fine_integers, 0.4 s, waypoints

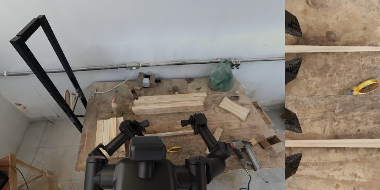R 469 -464 48, 2 -18 -98, 100 10 0, 46. L 425 -17 46, 5 -49 -87, -99 -10 0, 47. Camera -126 15 1308, 63 0 -78, 1 -100 1
46949,-46357,4774,20171,22256,-1830,4645,42518,-1703,4565,20380,-18354,5406,4694

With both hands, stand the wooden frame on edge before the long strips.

46996,-46208,2589,20177,22270,-1811,4642,42160,-1899,2363,20336,-18339,5378,4578
